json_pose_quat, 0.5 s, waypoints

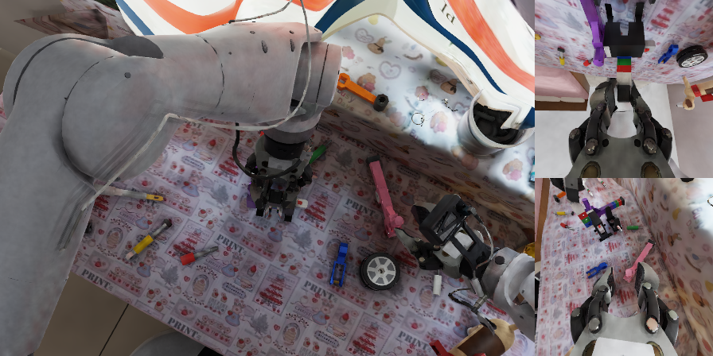R 429 -78 117, 17 84 -52, 96 -25 -10, 38. L 363 122 142, -48 -13 -86, 28 -96 -1, 22. Camera 202 52 1030, 20 11 -97, 46 -89 0
{"right": {"position": [0.429, -0.078, 0.117], "rotation": [0.331, -0.705, -0.514, -0.359], "gripper": 0.038}, "left": {"position": [0.363, 0.122, 0.142], "rotation": [0.032, 0.956, 0.138, -0.258], "gripper": 0.022}}

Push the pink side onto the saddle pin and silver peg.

{"right": {"position": [0.436, -0.096, 0.101], "rotation": [0.372, -0.616, -0.577, -0.386]}, "left": {"gripper": 0.000}}
